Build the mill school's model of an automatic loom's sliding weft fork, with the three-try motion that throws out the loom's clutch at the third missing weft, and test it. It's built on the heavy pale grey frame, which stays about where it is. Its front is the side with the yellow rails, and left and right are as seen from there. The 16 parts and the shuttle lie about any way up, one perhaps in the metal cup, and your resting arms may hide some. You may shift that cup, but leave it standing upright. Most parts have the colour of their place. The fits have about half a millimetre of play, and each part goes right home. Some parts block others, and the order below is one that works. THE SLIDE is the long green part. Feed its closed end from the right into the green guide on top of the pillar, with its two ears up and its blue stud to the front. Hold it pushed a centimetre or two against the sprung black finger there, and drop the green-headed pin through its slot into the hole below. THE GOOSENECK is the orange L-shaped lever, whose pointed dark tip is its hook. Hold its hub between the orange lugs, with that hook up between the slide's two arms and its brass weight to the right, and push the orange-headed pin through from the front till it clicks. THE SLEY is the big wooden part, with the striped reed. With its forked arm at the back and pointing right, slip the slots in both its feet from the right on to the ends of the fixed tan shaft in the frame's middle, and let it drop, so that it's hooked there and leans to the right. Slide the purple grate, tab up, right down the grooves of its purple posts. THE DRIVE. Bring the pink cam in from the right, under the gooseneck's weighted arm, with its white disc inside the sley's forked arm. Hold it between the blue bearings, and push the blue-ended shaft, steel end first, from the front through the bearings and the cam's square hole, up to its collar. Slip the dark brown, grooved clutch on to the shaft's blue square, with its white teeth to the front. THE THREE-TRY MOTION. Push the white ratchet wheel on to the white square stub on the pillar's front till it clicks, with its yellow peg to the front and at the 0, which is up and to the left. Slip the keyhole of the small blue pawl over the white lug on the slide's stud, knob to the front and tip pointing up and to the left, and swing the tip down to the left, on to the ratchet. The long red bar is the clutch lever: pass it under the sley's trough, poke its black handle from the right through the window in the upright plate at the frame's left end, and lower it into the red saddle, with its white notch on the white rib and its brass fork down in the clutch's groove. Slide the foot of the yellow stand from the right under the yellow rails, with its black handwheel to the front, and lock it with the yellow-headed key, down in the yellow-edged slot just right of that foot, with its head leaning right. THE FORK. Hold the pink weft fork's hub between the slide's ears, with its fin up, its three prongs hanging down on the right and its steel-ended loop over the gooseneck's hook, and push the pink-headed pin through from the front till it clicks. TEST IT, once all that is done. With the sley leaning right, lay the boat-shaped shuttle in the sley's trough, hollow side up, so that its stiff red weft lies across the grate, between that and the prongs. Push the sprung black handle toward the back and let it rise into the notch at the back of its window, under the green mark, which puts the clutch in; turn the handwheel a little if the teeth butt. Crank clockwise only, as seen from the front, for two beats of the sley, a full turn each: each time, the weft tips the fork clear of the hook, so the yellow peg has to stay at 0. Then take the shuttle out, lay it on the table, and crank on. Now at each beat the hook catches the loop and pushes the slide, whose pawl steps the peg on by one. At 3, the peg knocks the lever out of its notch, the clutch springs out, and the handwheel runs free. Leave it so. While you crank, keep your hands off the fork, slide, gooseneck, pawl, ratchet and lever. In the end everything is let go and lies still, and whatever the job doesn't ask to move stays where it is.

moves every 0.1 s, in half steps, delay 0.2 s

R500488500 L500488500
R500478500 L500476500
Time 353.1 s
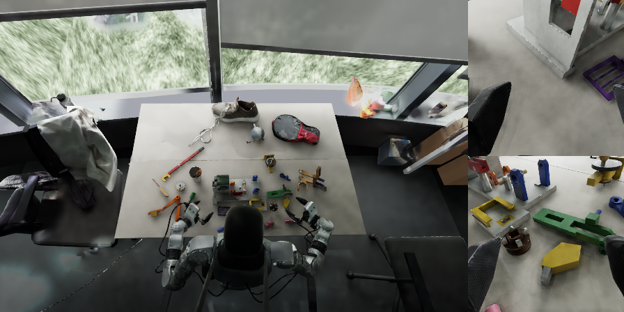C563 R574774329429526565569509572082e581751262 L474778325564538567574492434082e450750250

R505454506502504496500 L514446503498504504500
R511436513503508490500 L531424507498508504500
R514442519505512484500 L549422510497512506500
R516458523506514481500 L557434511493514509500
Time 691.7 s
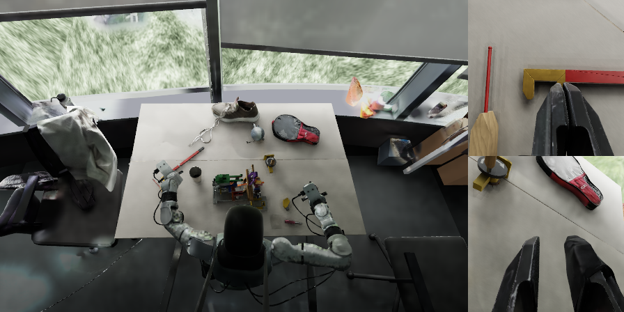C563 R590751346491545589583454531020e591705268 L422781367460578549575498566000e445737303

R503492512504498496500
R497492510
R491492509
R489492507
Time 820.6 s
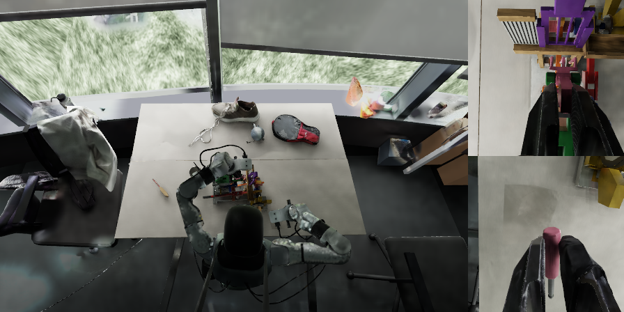C563 R557766314477595519474475593012e591703271 L515747353544590500504499400009e466704319

R451458516522464520490
R453460516522462520490
R453464518522462520490
R455466518522464520490
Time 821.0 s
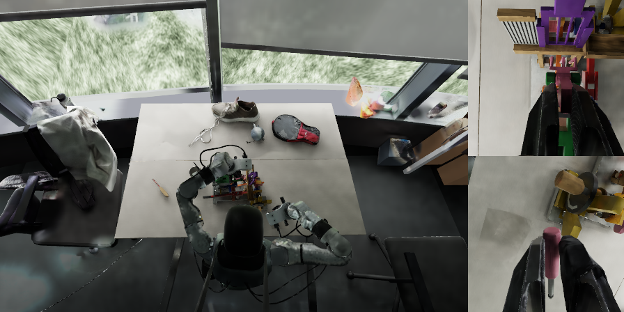C563 R549759316463590523460462583012e590701270 L515747353544590500504499400009e466704319

R455470516522464520490
R457472516522464518490
R455476518522464518490
R457480518522464518490
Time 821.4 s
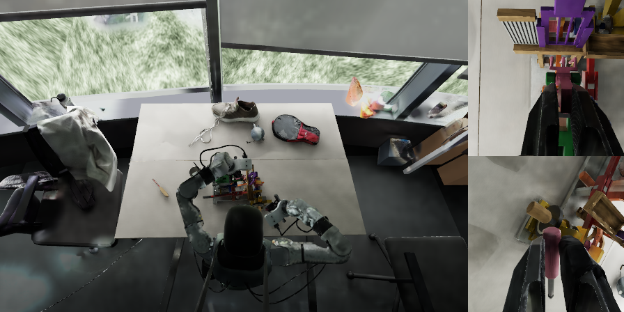C563 R539754318445580523447445565012e592706273 L515747353544590500504499400009e466704319

R459486518524464516490
R459488516524464516490
R459492516524464516490e496566541
R459494516522464516490e490568543
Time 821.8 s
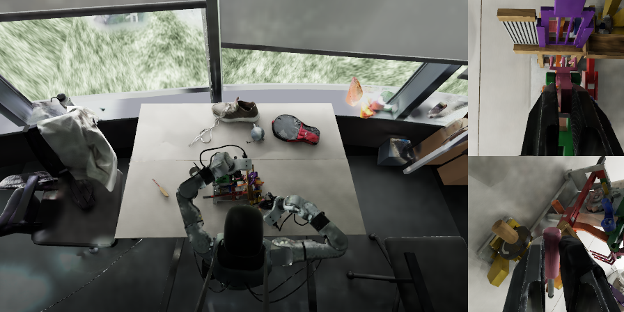C563 R531751320431570518442432545012e593715280 L515747353544590500504499400009e466704319

R462496520522466516490
R464498519524466516490
R463504517522466516490
R467506515519470514490
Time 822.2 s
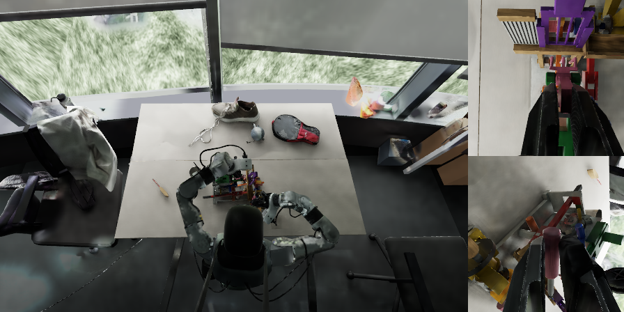C563 R523751323421560510443421523012e590726287 L515747353544590500504499400009e466704319

R473504514515476511490
R481502514511482507490
R483498514509486507490
R485496513507488507490
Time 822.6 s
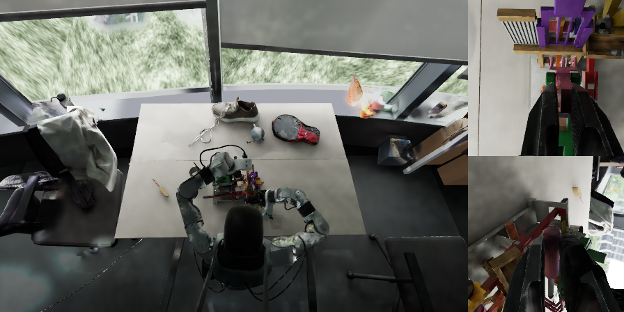C563 R519752325416554503447416508012e586732293 L515747353544590500504499400009e466704319

R485496511507488507490
R485496511509488505490
R485496511509490505490
R489494511507492505490
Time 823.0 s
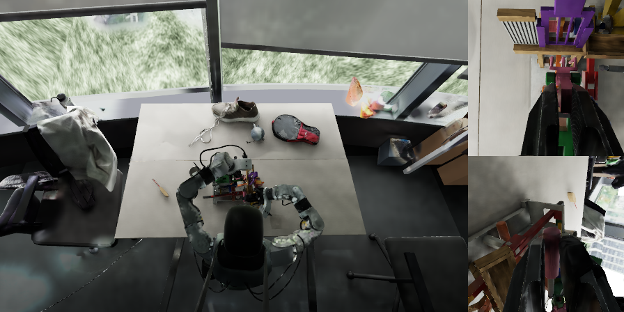C563 R516753327414551499449414501012e582735297 L515747353544590500504499400009e466704319

R493492507504494504490
R494488505502496504490
R494488501
R492488501
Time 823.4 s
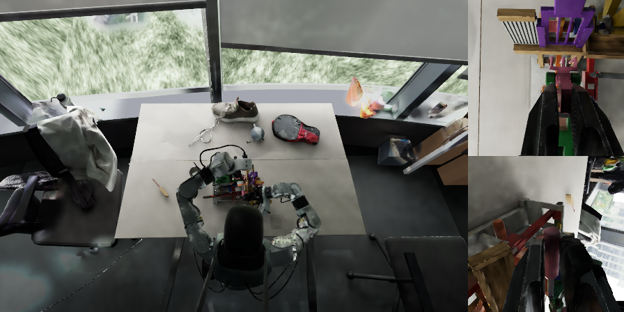C563 R515754328413550497450413498012e580736299 L515747353544590500504499400009e466704319

R492486501
R494490501
R498494498
hold
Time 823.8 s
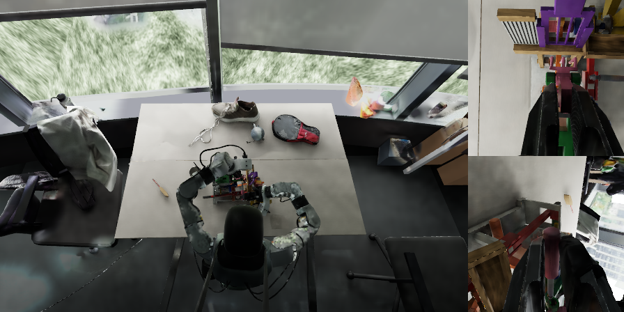C563 R515753328413549497451413497012e580735300 L515747353544590500504499400009e466704319

hold
hold
hold
R500498504
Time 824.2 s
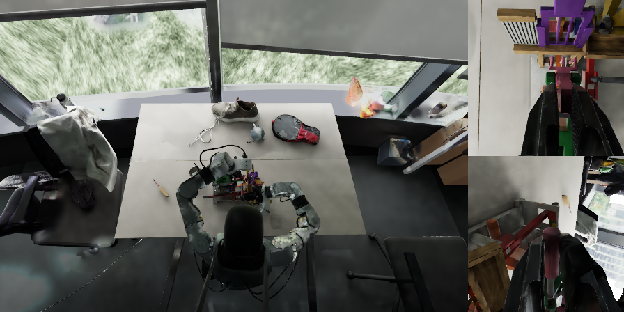C563 R515753328413549496452413497012e580735300 L515747353544590500504499400009e466704319

R499498506500498500490
R499500510
R501502510498496500490
R501502508
R501502506
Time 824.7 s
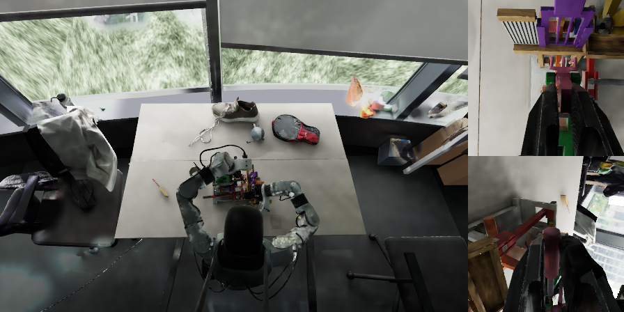C563 R514752329413548495452412496012e579735301 L515747353544590500504499400009e466704319

R501504506
R501504506
R501504506
R501504508
